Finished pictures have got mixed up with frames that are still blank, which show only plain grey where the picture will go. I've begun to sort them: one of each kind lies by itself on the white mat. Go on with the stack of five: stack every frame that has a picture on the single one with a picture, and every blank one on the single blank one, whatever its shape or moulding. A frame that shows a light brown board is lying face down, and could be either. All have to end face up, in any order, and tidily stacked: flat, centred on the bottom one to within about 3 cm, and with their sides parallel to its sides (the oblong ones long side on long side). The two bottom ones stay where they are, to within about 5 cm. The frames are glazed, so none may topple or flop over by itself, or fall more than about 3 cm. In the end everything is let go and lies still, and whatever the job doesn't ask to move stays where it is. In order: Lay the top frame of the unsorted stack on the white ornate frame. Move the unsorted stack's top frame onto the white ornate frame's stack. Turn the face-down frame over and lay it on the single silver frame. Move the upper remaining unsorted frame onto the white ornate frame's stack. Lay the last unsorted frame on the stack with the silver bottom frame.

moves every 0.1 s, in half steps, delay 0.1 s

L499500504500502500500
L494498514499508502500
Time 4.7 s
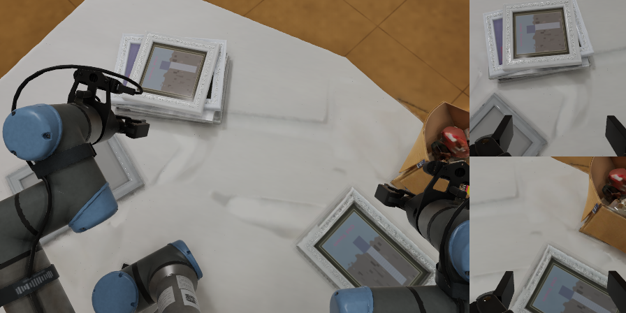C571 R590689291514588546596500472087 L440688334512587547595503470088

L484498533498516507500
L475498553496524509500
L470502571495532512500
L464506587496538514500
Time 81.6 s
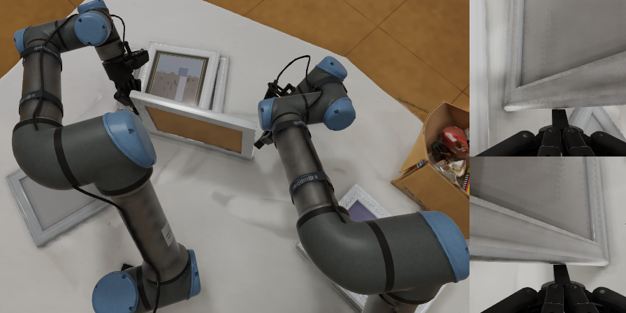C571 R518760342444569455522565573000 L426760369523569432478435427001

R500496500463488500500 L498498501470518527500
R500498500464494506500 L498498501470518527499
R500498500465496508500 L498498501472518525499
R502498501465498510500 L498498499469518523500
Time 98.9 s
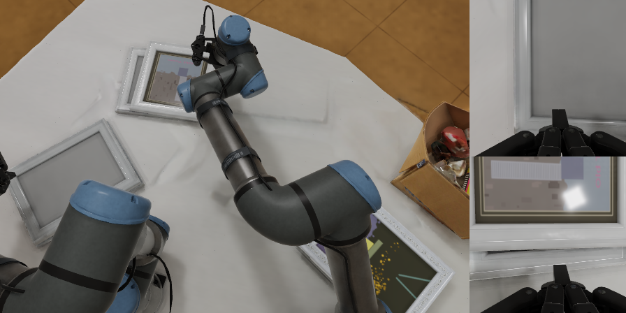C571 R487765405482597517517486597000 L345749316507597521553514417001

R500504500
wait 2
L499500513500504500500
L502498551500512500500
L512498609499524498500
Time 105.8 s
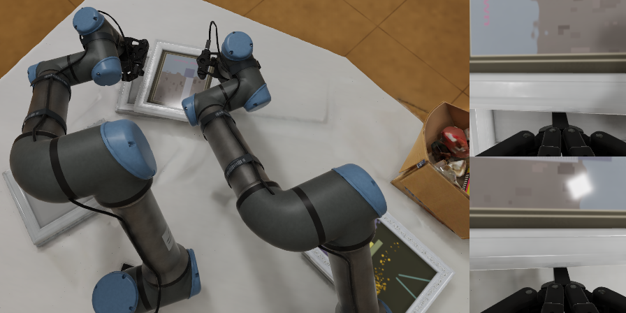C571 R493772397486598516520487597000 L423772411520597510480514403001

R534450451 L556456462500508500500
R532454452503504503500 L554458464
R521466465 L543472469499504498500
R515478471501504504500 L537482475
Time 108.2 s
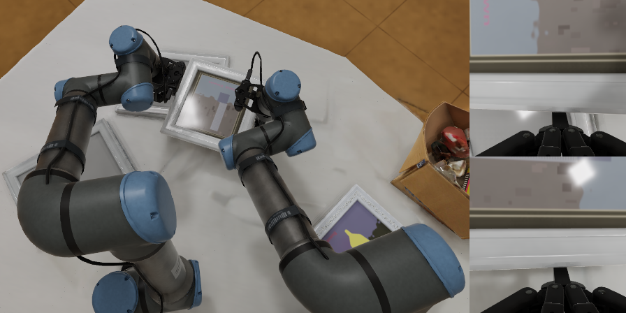C571 R520763365488598518531487594000 L452763388521598507469514406001

R513494478 L531498479
R513492478 L532498481499504498499
R513494478502502501500 L531496479
R514494477 L531496479
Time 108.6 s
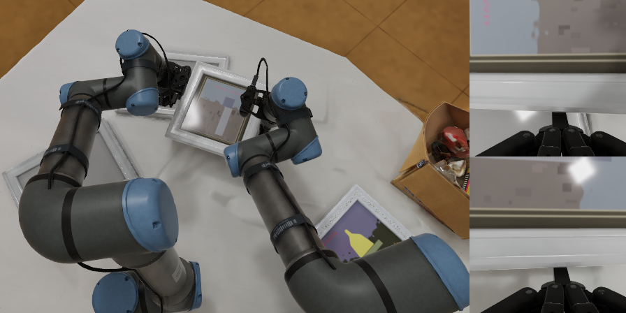C571 R524763360488598518533486594000 L457763384521598506467513407001

R514494477 L531498477501504498499
R514492477501502504500 L531498479
R514494475 L531498479
R514494477 L531496479500504500500
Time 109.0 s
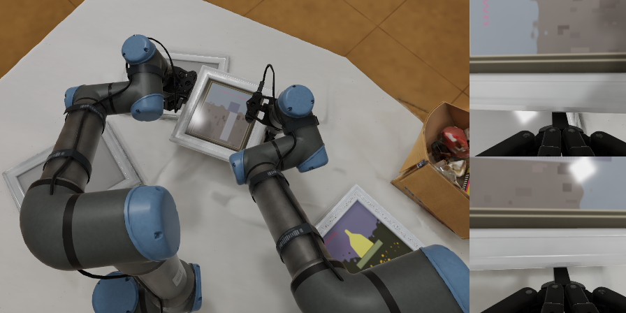C571 R528763356488598518534486593000 L461763381522597506466514407001

R513496478502502501500 L530498479
R513494478 L530496479
R513494478 L530498479499504498499
R514494477501502502500 L531496479
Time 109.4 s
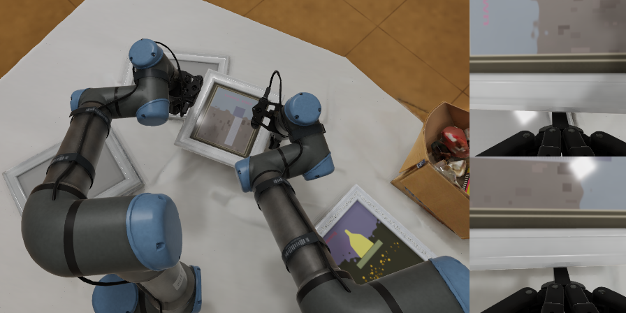C571 R531763352489598519536486592000 L465763378521598506464513408001

R514494477 L531498479
R514494477501504502500 L533498476501502498500
R514494475 L531498477501504498500
R514496477 L531498477
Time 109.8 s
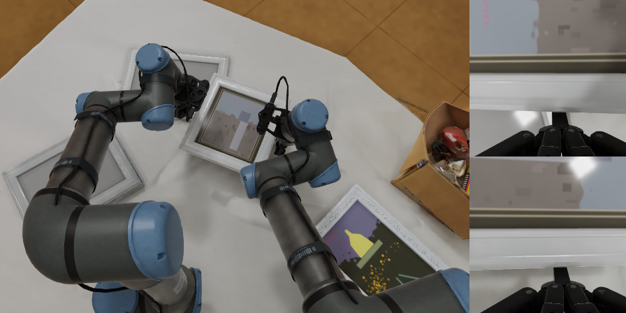C571 R535763347489598518537487592000 L469764374521598506463513408001

R513494480503502503500 L530496481
R513496480 L530498481499504498499
R513494478 L530496479
R514496477502502501500 L531498477
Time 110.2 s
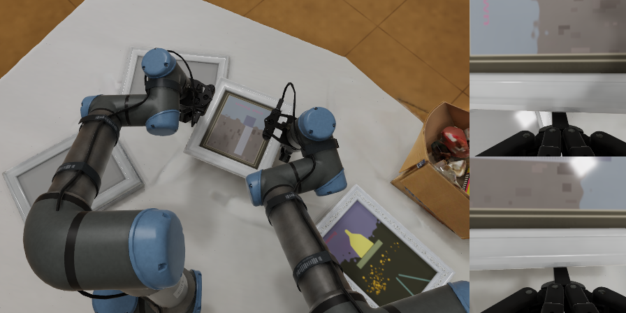C571 R539763343489598519539487591000 L473764371522597505461514409001

R514494477 L531498477500504500500
R514496477 L531498479
R514494477501502502500 L531498477
R514494477 L531498477501502498500
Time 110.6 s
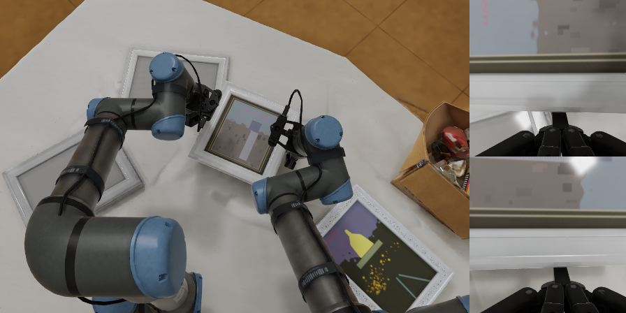C571 R543763339490598519540486591000 L477764368521598505460513409001

R514494477501504502500 L531498477
R514496477 L531496479501504498499
R514496477 L531496479
R514496477503502503500 L531498477499506498500
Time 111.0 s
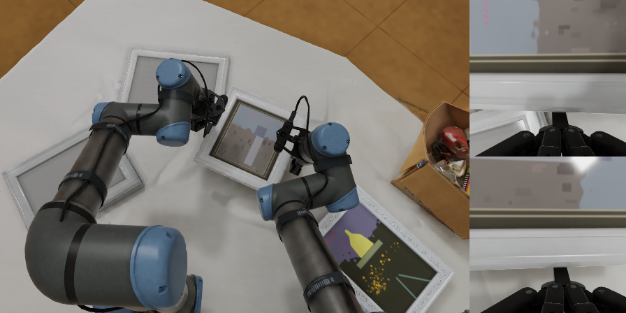C571 R546763334490598519542487590000 L482764364521598505459514410001

R514496477 L531498477
R514496477 L531498477
R515494479502502501500 L531498477
R514494477 L531498477499504498500
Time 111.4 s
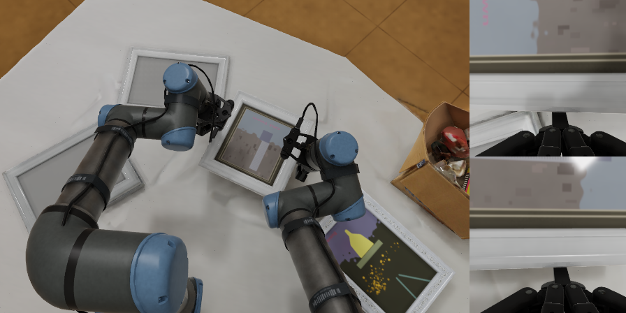C571 R550764329490598520543486589000 L486764361522598504457513411001

R515494479502504501500 L531496477
R515496479 L531496477
R514496477 L531498477501504498499
R514496477501502502500 L531498477
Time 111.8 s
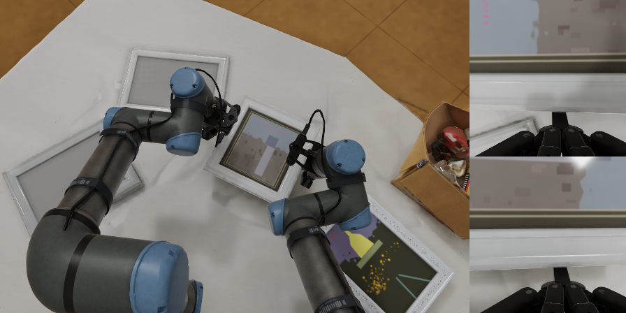C571 R554764325491598520545486588000 L490764357522598504456513411001

R514494477 L531498477
R516496477 L531496477499504498499
R514496477502502501500 L531498477
R514498477 L531498477
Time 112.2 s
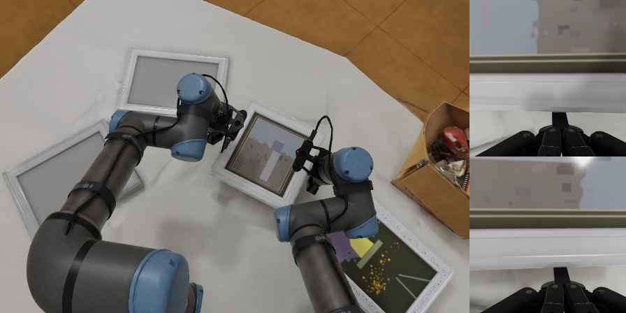C571 R558764321491598520546487588000 L495764354522597504454514412001

R514496477 L531498477500504500500
R515496479503502503500 L531498477
R514496477 L531498477
R514496477501504504500 L531498477499504498499
